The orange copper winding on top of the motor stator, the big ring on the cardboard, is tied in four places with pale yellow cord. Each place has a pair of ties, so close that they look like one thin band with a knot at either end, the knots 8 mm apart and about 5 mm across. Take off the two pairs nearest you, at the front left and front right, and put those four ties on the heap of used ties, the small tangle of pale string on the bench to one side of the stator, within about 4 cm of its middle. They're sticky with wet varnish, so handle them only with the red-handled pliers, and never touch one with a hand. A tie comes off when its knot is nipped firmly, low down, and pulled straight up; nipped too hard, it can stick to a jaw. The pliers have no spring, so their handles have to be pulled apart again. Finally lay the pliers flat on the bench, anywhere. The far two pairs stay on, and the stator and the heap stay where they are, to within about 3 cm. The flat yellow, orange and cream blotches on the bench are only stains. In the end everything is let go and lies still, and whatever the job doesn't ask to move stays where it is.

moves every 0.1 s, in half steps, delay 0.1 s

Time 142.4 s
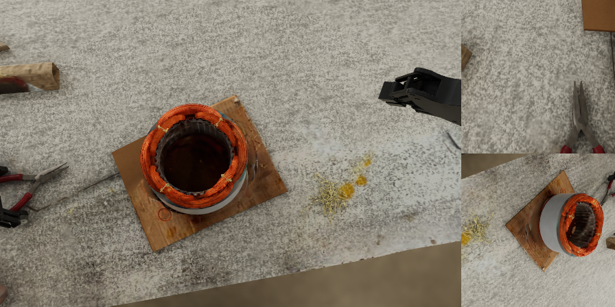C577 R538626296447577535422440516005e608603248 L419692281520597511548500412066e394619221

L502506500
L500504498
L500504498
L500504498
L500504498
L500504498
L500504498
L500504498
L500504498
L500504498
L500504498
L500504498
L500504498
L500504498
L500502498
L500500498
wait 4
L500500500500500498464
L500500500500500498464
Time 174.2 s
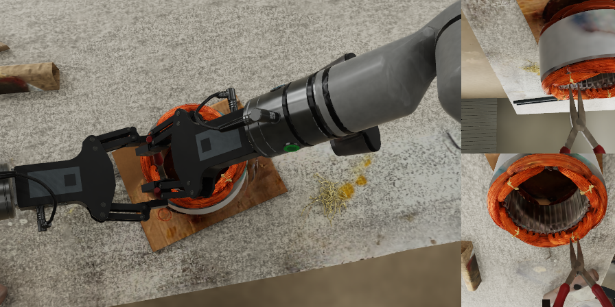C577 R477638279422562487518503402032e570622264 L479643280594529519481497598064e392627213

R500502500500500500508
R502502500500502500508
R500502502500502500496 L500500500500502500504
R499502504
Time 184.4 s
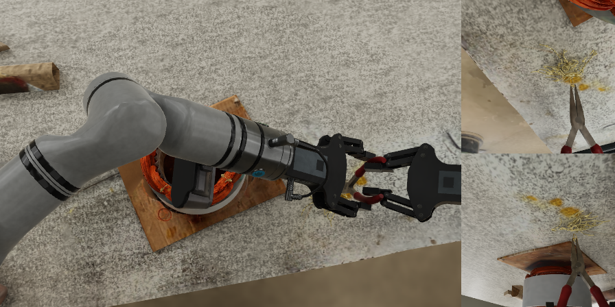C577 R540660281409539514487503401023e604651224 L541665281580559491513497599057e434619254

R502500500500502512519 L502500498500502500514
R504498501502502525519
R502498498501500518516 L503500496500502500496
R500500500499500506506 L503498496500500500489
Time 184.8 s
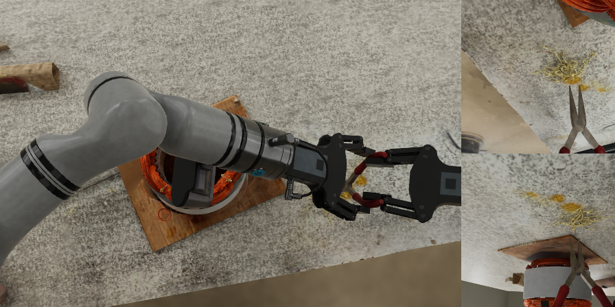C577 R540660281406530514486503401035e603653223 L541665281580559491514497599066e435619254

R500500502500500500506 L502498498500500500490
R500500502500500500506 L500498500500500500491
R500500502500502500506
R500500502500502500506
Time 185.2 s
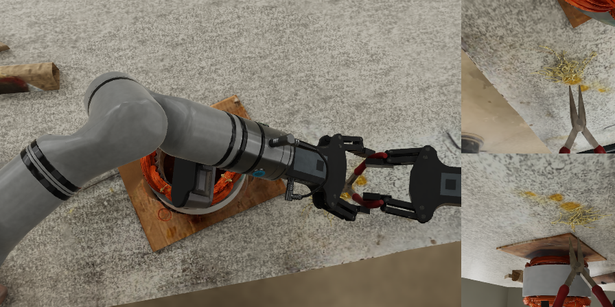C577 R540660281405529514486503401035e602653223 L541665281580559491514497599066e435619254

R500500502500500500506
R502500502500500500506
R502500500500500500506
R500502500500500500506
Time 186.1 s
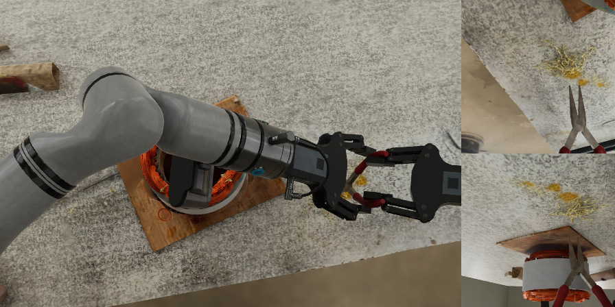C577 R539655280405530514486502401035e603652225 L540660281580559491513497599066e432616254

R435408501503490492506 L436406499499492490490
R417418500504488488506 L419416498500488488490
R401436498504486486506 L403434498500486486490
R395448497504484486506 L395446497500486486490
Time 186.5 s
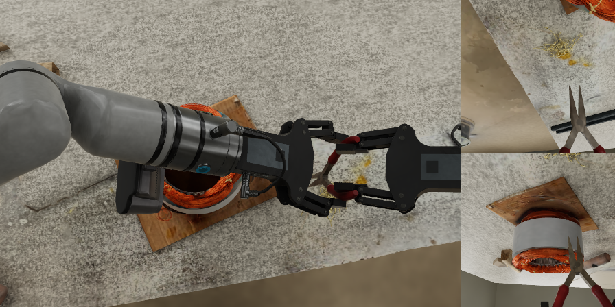C577 R525638280407535507493502400035e602645236 L527643280585553497506496600065e418611248

R389462496502484484506 L389462496500484486490
R385472497502484484506 L385470495500484484490
R383486497502482484507 L383484495498484484490
R382496495502482484507 L382494495496482485490
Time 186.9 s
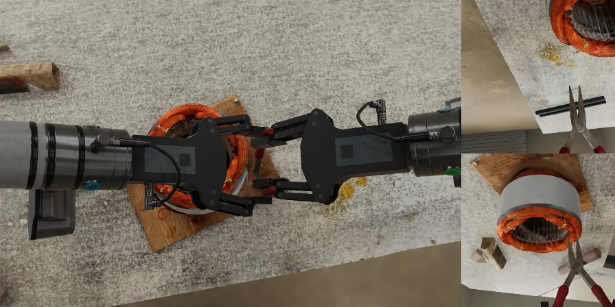C577 R503630279410544497505503400035e593634252 L505635280590544506495495600065e401614233

R390508494502484484507 L390508492496484485490
R400518494502486484507 L400516492498486488490e469540423
R424526495500490488507 L424526493497490490490
R444532496499492490507 L442534494497492492490
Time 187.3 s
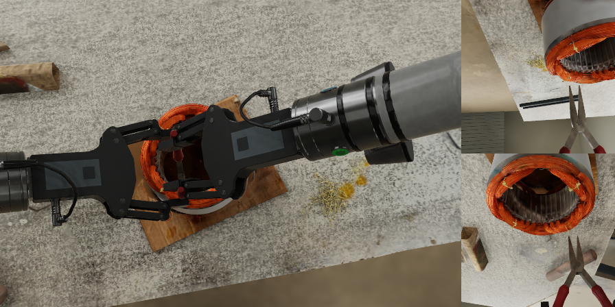C577 R481632278416553489515503401034e578626262 L484636279592535516485496599065e392620218

R468530497499494494507 L469530493497496495490
R486524498500498498507 L484524496
R496514499500500500507 L495514495
R498508498500500498507 L499508496
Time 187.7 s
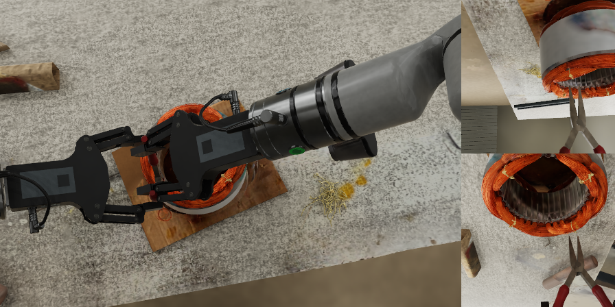C577 R476636278418555486518503402034e572626263 L478641279593533518482497598065e392624213

R500504500500500498507 L499506496
R500504500500500498507 L499504496
R500504498500498500507 L499504496
R500504498500498500507 L499504496
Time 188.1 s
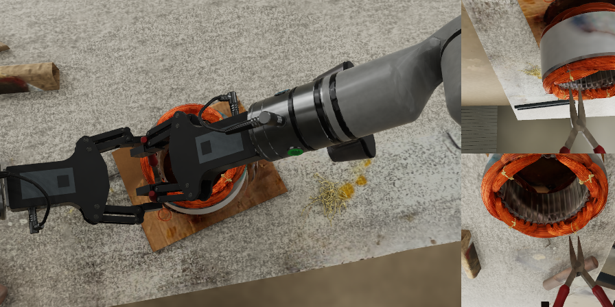C577 R475637278418555487518503402034e572626263 L478641279593533518482497598065e392625213

R500504498498500498507 L501504496
R502502498500500498507 L501504496
R502502500500500500507
R500502500500500500507
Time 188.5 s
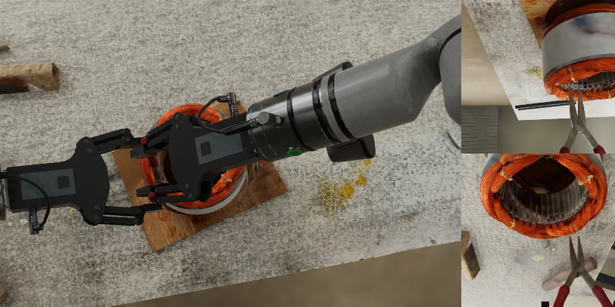C577 R475637278418556486518502402034e572626263 L478641279593533518482497598065e392625213

R500500500500500500507
R500500502500500500507
R500500502500500500507
R500500500500500500507
R500500500500500500507
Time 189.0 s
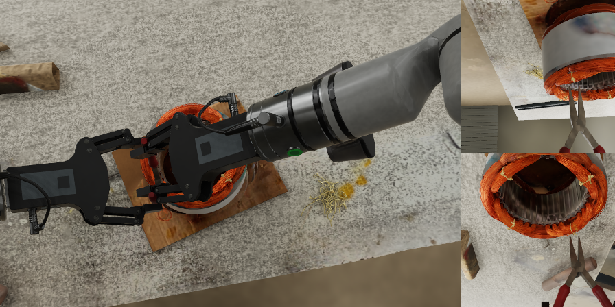C577 R475637278418556486518502402034e572626263 L478641279593533518482497598065e392625213

R498504500500500500507 L496504497
R494506497500500500507 L493506495
R494506499500500500507 L494506497
R498506502500502500507 L498506500
R500504502500502500507 L500504500
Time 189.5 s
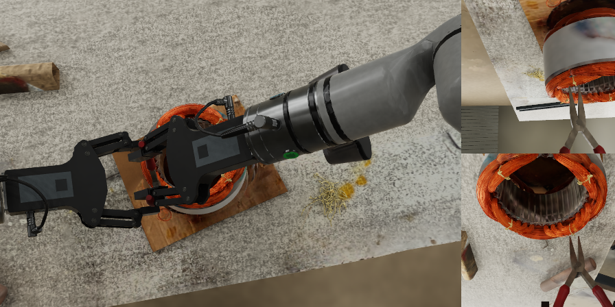C577 R475638277418556486519502402034e572627263 L477642278593533518482497598065e392625212

R500504502500500500507 L498504500
R499502504500500500507
R499502504500502500507
R500500502500502500507
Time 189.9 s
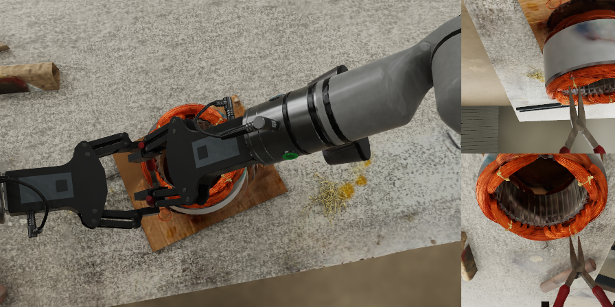C577 R475638277418556486519502402034e572627263 L477643278593533518482497598065e392625212

R500500502500502500507
R499500504500500500507
R499500504500500500507
R502500502500502500507
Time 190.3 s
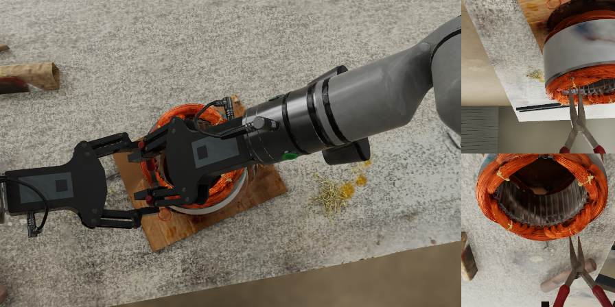C577 R474639277418556486519502402034e572627263 L477643278593533518482497598065e392625212

R502500500500502500507
R502500502500500500507
R500500502500500500507
R500500500500500500507
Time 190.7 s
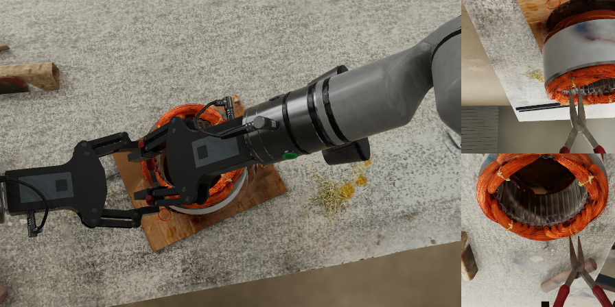C577 R474639277418555486519502402034e572627263 L477643278593533518482497598065e392625212

R502500500500500500507
R502500500500500500507
R502500500500502500496 L502500500
hold
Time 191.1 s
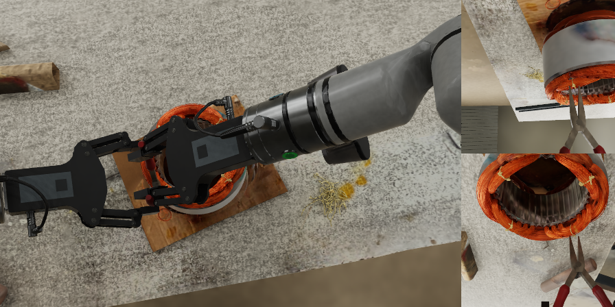C577 R475639277418555486519502402033e572627263 L477643278593533518482497598064e392625212

L502500500500500500493
R502500500500500500505 L500500500500500500495
R502500500500500500505 L500500500500500500495
R500500500500500500505 L500500500500500500495
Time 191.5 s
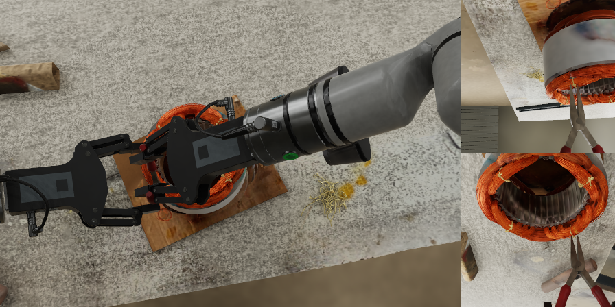C577 R475639277418556486518502402028e572627262 L477643278593533518482497598061e392625212

R502500502500500500505 L502500500500500500505
R502500502500500500505
R502500500500500500505
R502500500500500500505
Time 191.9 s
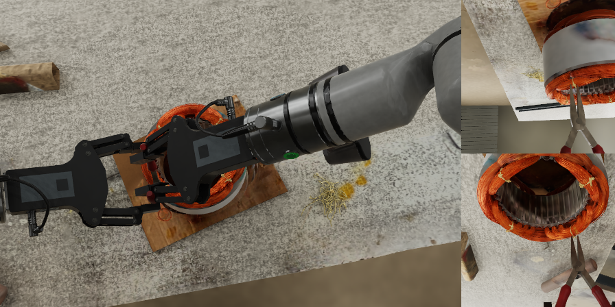C577 R475639278418555486519502402028e572627262 L477643278593533518482497598061e392626212

R502502500500500500505 L502504500
R502504500500500500505 L502506500
R500504500500500500505 L500504500
R500502500500500500505
R500500500500500500505
R500500500500500500505
R500498500500500500505 L500498500
R500494500500500500505 L500496500
R498494500500500500505 L498496500
R496494499500500500505 L498496500
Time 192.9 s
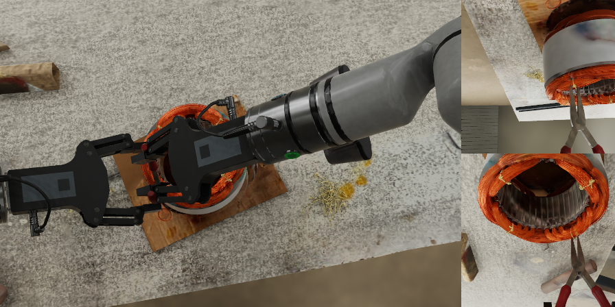C577 R475639278418556486519502402028e572628262 L477643279593533518482497598061e392626212

R498498500500500500505 L498498500
R498500500500500500505 L498500500
R498500500500500500505 L498502500
R500502500500500500505 L500504500
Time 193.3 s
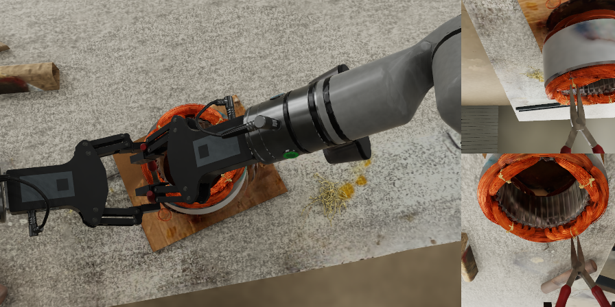C577 R475639278418556486519502402028e572627263 L477643279593533518482497598061e392626212

R500502500500500500505
R500502500500502500505
R498500500500502500505
R498500500500500500505
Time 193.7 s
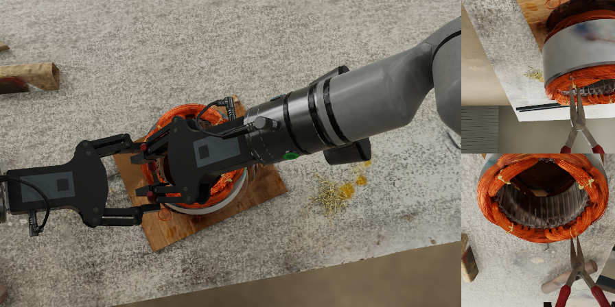C577 R475639278418556486518502402028e572628262 L477643278593533518482497598061e392626212

R498500500500500500505
R498500500500500500505
R500500500500500500495 L500502500500500500490
R500500500500500502495
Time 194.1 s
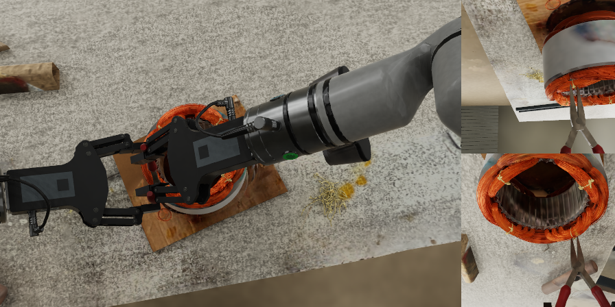C577 R475639278418556486518502402027e572628262 L477643279593533518482497598060e392626212

R500498500500500502495 L500500500500500500471
R500498500500500500495 L498502500500500500473
R498498500500500500495 L498502500500500500474
L498502500500498500475
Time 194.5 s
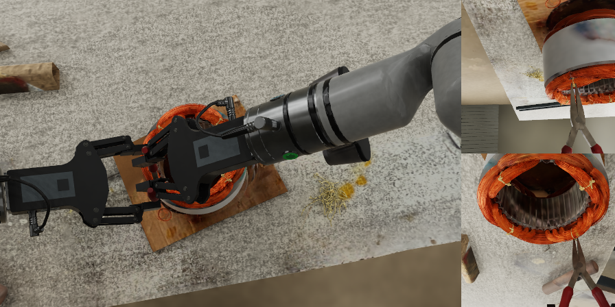C577 R475640278418556487518502402019e572628262 L477643278593532518482497598056e392626212

L498502500498498500475
hold
hold
hold
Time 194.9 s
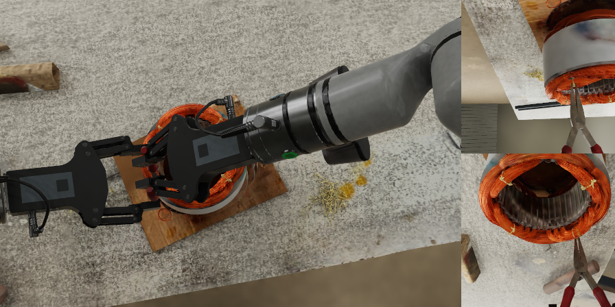C577 R475639278418556487518502402017e572628262 L477643279593532518481498598056e392626212

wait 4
R500498498 L500500500
R500496498 L500498500
R500494498 L500494500
R502494498 L500492500
R502492500500498498500 L502488500
R500492500501498496500 L502484500
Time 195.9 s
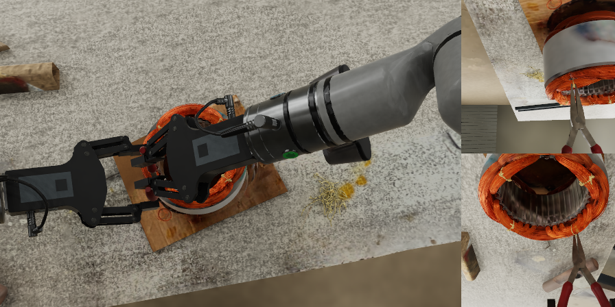C577 R475638278418556486518502402017e572626263 L477643279593533518481498598055e392625212

R498486498503500492500 L502478500
R498484498503500490500 L504472501
R500482500504498488500 L506464501
R500482500502500488500 L506456501
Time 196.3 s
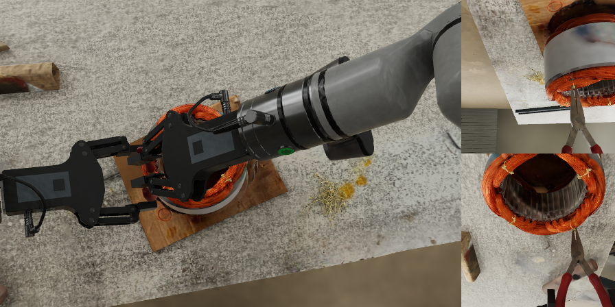C577 R474635278421560487518502402017e570621264 L476643278592535518481499598055e391624212

R500488498501500492500 L508458501505502495490
R500498502 L503480505
R501504504 L501488506
R501504504 L503488507
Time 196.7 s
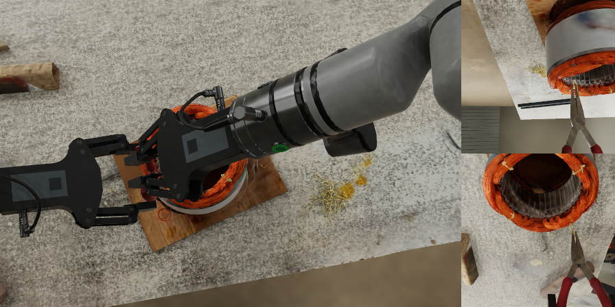C577 R474632277424563486519502402017e568617266 L477638278593534517482499598055e391622213

R501504504 L503488507
R501504504 L503488507
R501502504 L501490504
L502494502
hold
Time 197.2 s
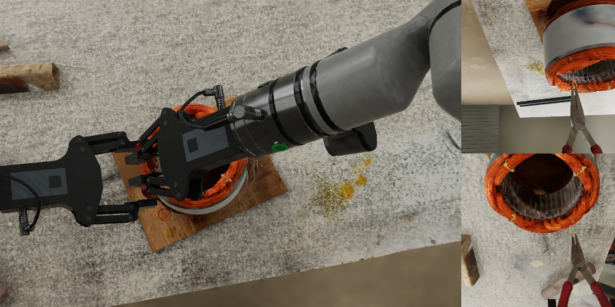C577 R474633277424563487518502402016e568617266 L477637278593533518482498598053e391622213

L500498498500500500480
L500500500500500500480
L500500500500500500480
hold
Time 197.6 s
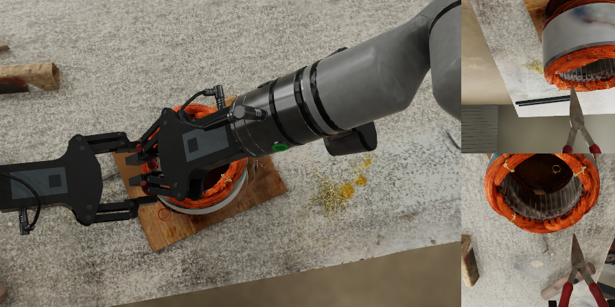C577 R474633277424563487519502402015e568616266 L477637278593533518482497598051e391622213

hold
hold
hold
R500500500502500500507
R500500500502500500507
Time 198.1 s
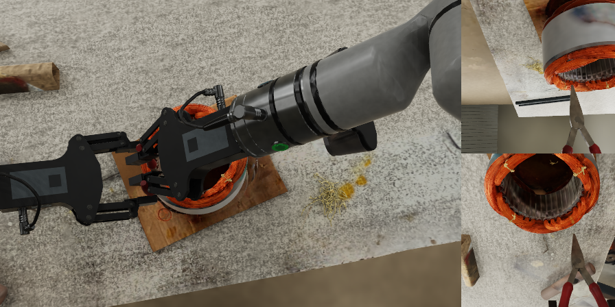C577 R474633277424563487519502402015e568616266 L477637278593533518482497598051e391622213

R500500500500500500506
R500500500500500500506
R500500500500500500506
R500500500500500500506
R500500500500500500506
R500500500500500500506
R500500500500500500506
R502500500498500512526 L500500498500500500514
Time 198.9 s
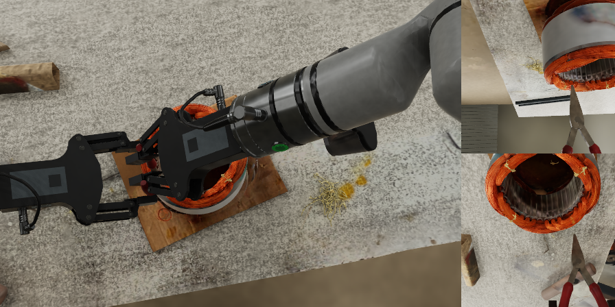C577 R474633278424563487519502402015e568617265 L477637279593533518482497598051e391622213

R504498501497500524526
R502500500495502518522
R500504502497502506508 L500498500500500500490
R500502502498500500506 L500498500500500500489
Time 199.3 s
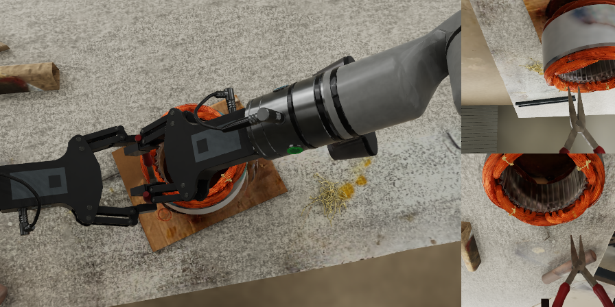C577 R475632277418555486518503402035e571623264 L477637278593533518482497598066e391622212

R500502502498500500506 L500498500500500498490
R500502500500500500506
R500502500500500500506
R500502502500500500506
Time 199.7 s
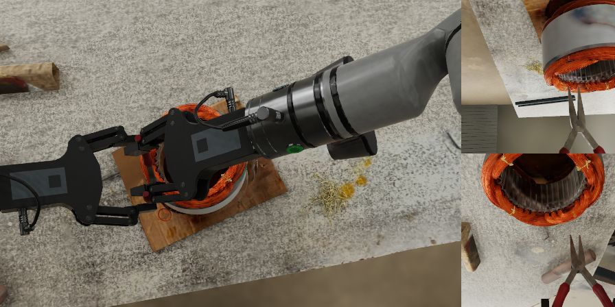C577 R475632277418555486518503402035e571623264 L477637278593533518482497598066e391622212

R502502502500500500506
R502502500500500500506
R502502500500500500506
R500502500500500500506
R500502500500500500506
R512502504500508500506 L512498502500508500490
R521502507500514500506 L521498505500514500490
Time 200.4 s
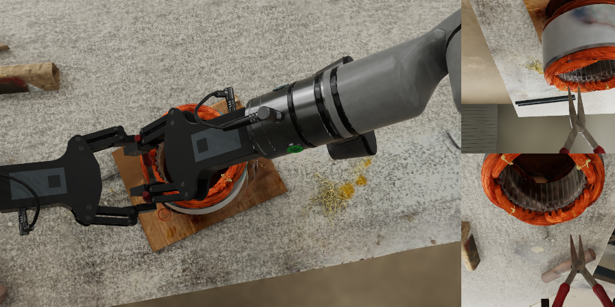C577 R475632277417554487517502402035e572624263 L477637278593532517483498598066e392622214

R544504515502528498506 L545500511502528502490
R562504519502540498506 L562502515502540502490
R570508522502542500506 L570504516502544502490
R568512520502540500506 L568508516502542502490
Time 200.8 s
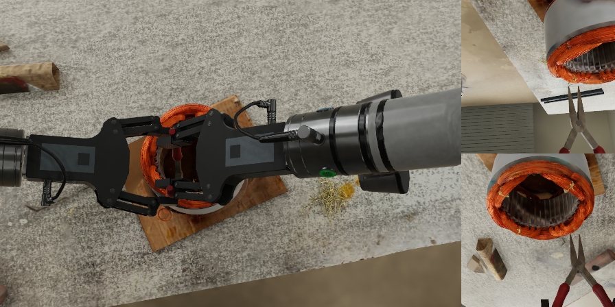C577 R483632280416554505495502400035e581628260 L486637280595532497504497600066e401621231

R556518516502532498506 L557514510502534502490
R545522513502526498506 L546518507499526504490
R527524506500516498506 L528520504499516504490
R518524503500506498506 L518520501500510502490
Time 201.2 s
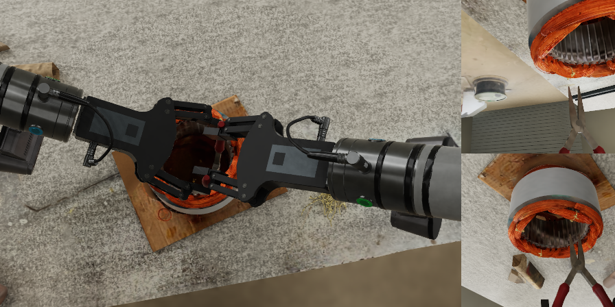C577 R493635283419553524474503404035e590633255 L495640283592533477525496597065e420616249

R506516499498502498506 L507514497
R503510496498500498506 L503508494
R501506496500500498506 L501504496
R501506496500500498506 L501502496
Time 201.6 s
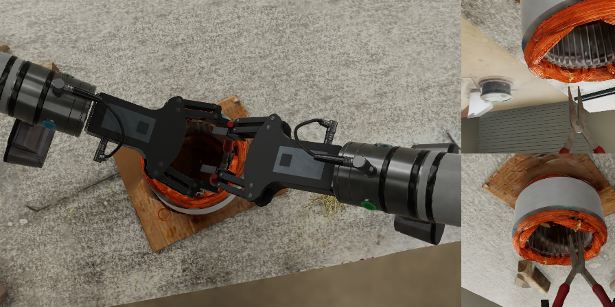C577 R494636284420553526471503404035e591634253 L497641283591532475527496596065e426614252

R501506496500498498506 L501504496
R501506496500498498506 L501504496
R501506496498498498506 L501504496
R501506496498500500506 L501504496
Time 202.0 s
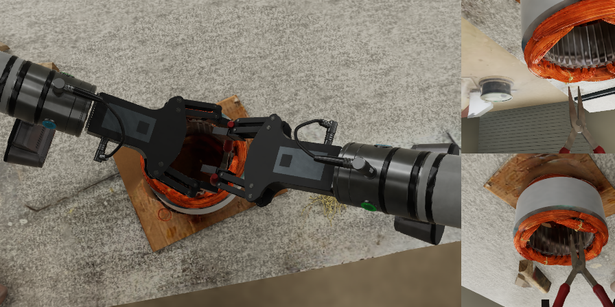C577 R494636284420554526472504404035e591634253 L497641283591532475527496596065e426614252

R501504496498500500506 L501504496
R501504496498500498506 L501502496
R501504496498498498506
R500504498500498498506
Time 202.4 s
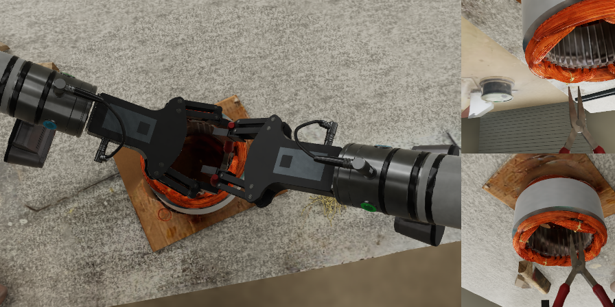C577 R495637284420554526471503404035e591635253 L497641283591533475528496596065e426614252

R500504498500500500506
R500504498500500500506
R500504498500500500506
R500504498500500498506
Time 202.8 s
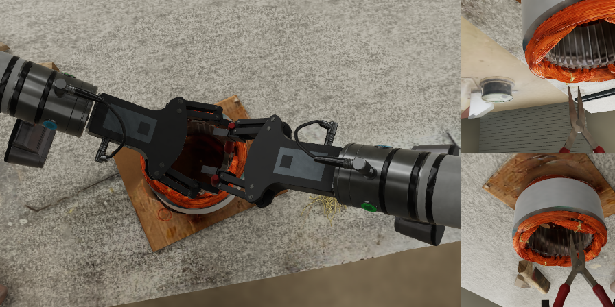C577 R495637284420554526472503404035e591635253 L497642283591533475528496596065e426614252

R500504498500498498506
R500504498500498498506
R500502498498500500506
R500502498498500500506
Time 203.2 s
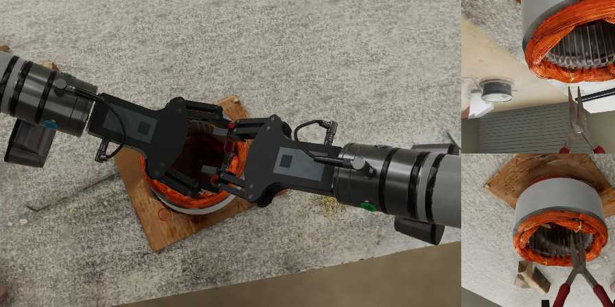C577 R495637284420554526472504404035e591635253 L497642283591533475528496596065e426614252

R500502498500500500506
R496506497500500498506 L496504497
R495508495500500498506 L492508497
R497510495498498500506 L494510497
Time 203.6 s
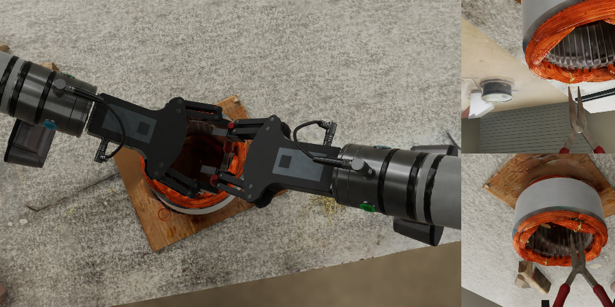C577 R494637284420554526471504404035e591635253 L497642283591533475528496596065e426614252

R498510498498498500506 L496510497
R500510498498500500506 L498508498
R500508498500500498507 L498506498
R500506498500500498507 L498506498
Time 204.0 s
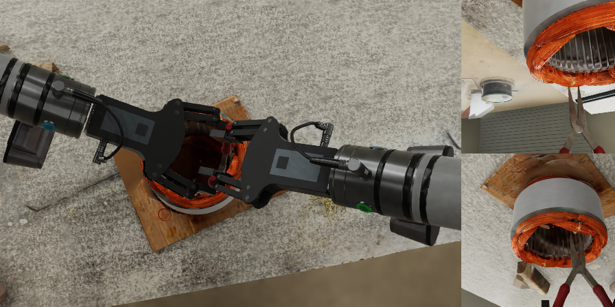C577 R494638283419553526472503404035e591636253 L496643283591533475528496596065e426615252

R500506498498500498506 L498504498
R500506498498500498506 L498504498
R500504498500500498506 L498504498
R500504498500498500506
